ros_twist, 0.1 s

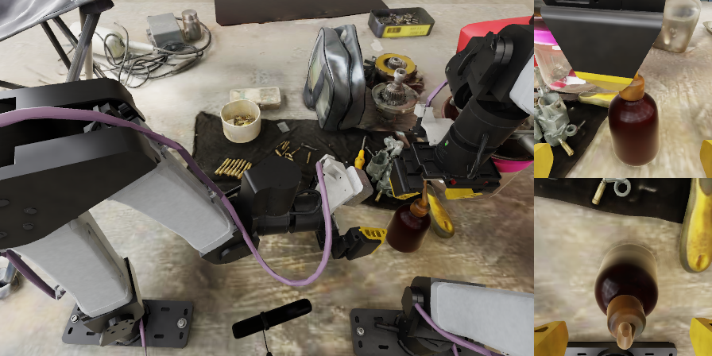R 186 -248 138, 5 0 -100, 3 -100 0, 71. L 162 -152 121, 22 -96 -16, -98 -22 1, 87. Camera -94 -4 533, 60 3 -80, 4 -100 -1

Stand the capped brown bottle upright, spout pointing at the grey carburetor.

right_twist: {linear: {x: 0.001, y: 0.000, z: 0.193}, angular: {x: -0.02, y: -0.38, z: 0.01}}
right_gripper: {position: 0.072}
left_twist: {linear: {x: 0.000, y: 0.000, z: 0.000}, angular: {x: 0.00, y: 0.00, z: 0.00}}
left_gripper: {position: 0.086}
